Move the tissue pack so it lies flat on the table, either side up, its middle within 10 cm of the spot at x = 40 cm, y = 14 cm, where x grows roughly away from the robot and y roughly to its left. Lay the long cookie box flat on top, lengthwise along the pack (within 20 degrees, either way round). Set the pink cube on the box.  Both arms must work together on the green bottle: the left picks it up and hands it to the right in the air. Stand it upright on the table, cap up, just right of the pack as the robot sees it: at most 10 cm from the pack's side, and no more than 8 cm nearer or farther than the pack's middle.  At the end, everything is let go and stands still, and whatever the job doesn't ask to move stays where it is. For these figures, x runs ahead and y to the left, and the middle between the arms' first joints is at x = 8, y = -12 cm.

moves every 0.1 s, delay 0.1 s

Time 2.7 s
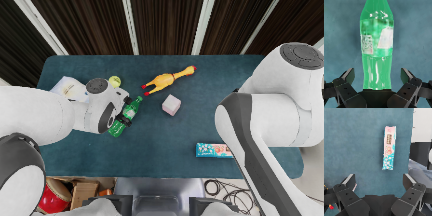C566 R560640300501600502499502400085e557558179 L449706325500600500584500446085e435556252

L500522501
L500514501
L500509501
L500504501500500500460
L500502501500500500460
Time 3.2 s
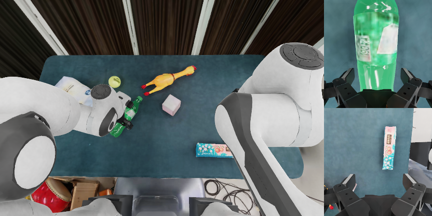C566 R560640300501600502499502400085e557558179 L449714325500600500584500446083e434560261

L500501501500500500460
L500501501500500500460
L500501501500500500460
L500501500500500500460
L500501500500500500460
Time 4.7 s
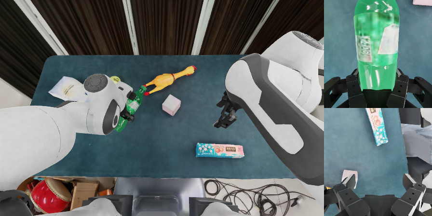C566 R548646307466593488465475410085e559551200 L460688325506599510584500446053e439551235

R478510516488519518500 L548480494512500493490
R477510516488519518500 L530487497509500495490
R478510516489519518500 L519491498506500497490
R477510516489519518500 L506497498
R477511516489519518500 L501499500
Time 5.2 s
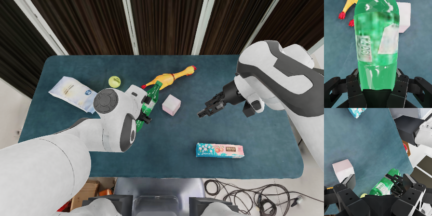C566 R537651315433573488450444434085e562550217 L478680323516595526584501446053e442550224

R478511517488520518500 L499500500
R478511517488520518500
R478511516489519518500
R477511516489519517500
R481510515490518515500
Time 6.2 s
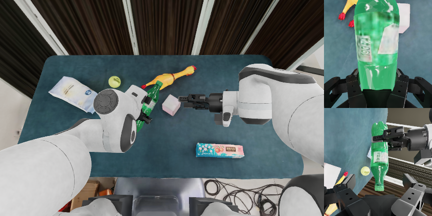C566 R519660329407531519466407485085e562552237 L478680323516595526584501446053e442550224

hold
hold
hold
R494502501
R488504502
R472509506
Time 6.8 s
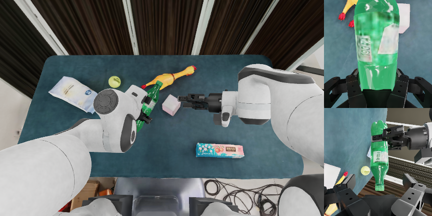C566 R518660329407531519466407486085e561553238 L478680323516595526584501446053e442550224

R462512509
R452516511
R451516512
R458514511
R464512510
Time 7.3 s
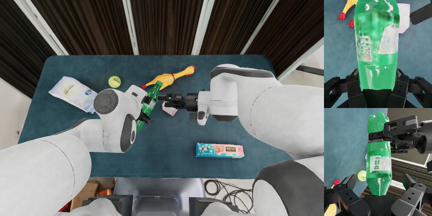C566 R496667333407531519466407486085e556555245 L478680323516595526584501446053e442550224

R473509508
R476509507
R484506505
R490504504
R497501502500500501460
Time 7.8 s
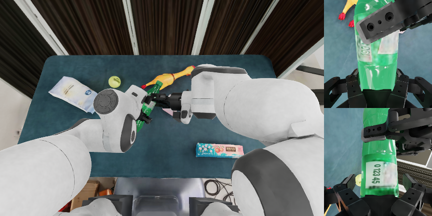C566 R484671336407531519466407486085e551558251 L478680323516595526584501446053e442550224

R499501501500500501460
R500501501501500500460
R501500501501500500460
R501500501500500500460
R501500501500500500460
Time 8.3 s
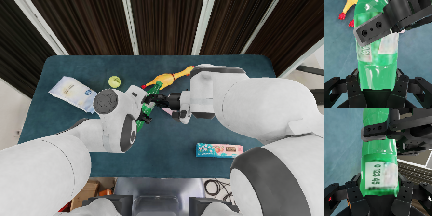C566 R483671336407531519467407486058e551558252 L478680323516595526584501446053e442550224

R501500501500500500460
R501500501500500500460
L500500500500500500532
L500499500500500500532
L500499500500500500532
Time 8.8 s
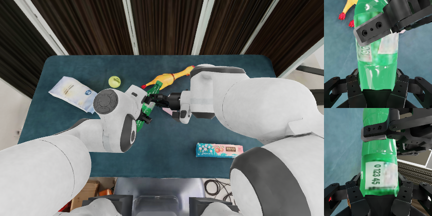C566 R483671337407531519467407486057e551558252 L478680323516595526584501446057e442550223

L500500499500500500524
L499493497499500500515
L497485495499500500506
L492468492
L488458489500500500500
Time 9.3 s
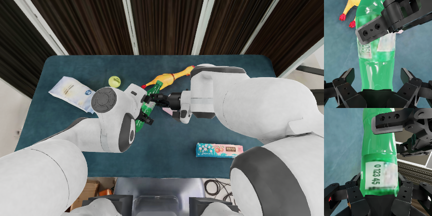C566 R483671337407531519467407486057e551558252 L478675322516595526584500445085e441550218

L476463495500505501483
L467474503499510503483
L450496519498514504486
L444504528498518505500
R499500498502499500490 L439512533498520505500
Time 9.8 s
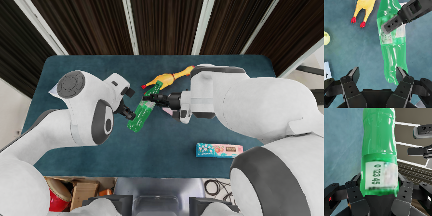C566 R483671337407531519467407486057e551558252 L461662324516596523573504432068e437551206

R498499497504498500490 L439513533497521505500
R495497493509495499490 L440511532498521505500
R493496489513492499490 L439511532498521506500
R491494485516490499490 L438512532498521506500
R492494484518489499490 L438513533497520506500
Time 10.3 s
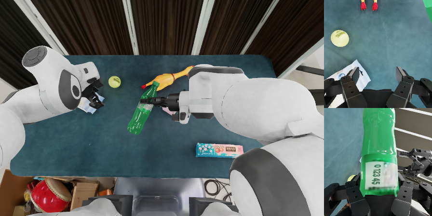C566 R480670333405529514468411468057e551558251 L430668340513598514541508409068e432550229

R491493483519488498490 L438512534498520505500
R491493483519488498490 L438512533498521505500
R490493483519488498490 L438512531498521506500
R491494483519488499490 L438513532498520506500
R491494483519488499490 L438513532498520506500
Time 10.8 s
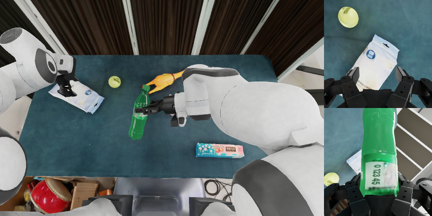C566 R475667325405530503476430433057e550557248 L398674357507599508503508400068e426557253

R491494484520488498490 L437513532497521505500
R491493483520488498490 L437512532497521506500
R491493484519489498490 L438512533498521506500
R491494484519489498490 L444511529498518505500
R491495484519489498490 L450511525498516504500
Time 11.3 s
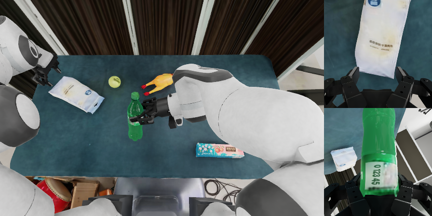C566 R469664317406534493493460409057e550555244 L367680374499600504464503407068e417570273

R490494483519488498490 L465507517499511503500
R491495483519488498490 L479504512499506502500
R493495486517490498490 L492502504499503501500
R494496488515492499490 L496501501
R497497491510494499490 L498502499
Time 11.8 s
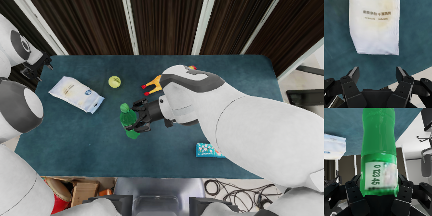C566 R464661309410540486512492401057e549553238 L355683381496600503451501413068e410579280

R498498494506496499490 L498502499
R500499498503499500490 L498502499
L498502499
L498502499
L498502499
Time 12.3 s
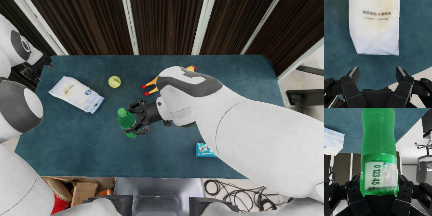C566 R463661307411542484517500401057e549552236 L355683381496600503451501413068e410579280

L498502499
L498501499
hold
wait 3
L497506502
L495511503
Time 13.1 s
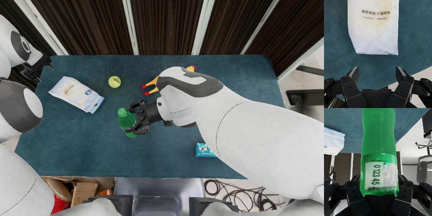C566 R463660307410542485516500401057e550552235 L355683381496600503451500413068e410580281

L489525506
L486533508500499500500
L489539507
L494539506
L501535503
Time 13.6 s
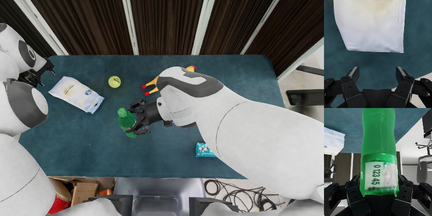C566 R463660307410542485516500401057e550552235 L350698383495600502452500412068e406588286

L502534501
L506524497
L510514495
L516503494500501500500
L520499493500502500500
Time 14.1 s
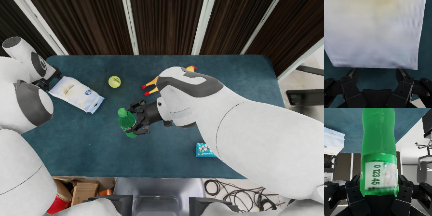C566 R463660307410542485516500401057e550552235 L352711382496600502451500413068e406593288

L528499493500506500500
L533500493500509500500
L538500493500511500500
L538500493500512500500
L538499491500512500500
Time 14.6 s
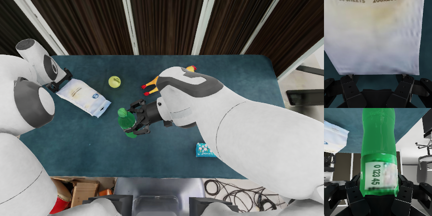C566 R463660307410542485516500401057e550552235 L368711379496600503439500421068e412586286

L538499490500513500500
L538499488500514500500
L538500488501515500500
L537500486501515500500
L537500485500515500500
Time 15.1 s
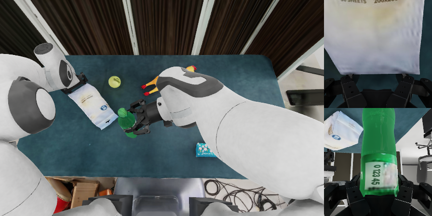C566 R463660307410542485516500401057e550552235 L388711374497600504421500439068e417578282

L536499482500515500500
L535499481500515500500
L533500477500515500500
L531500476500515500500
L529499474500514500500
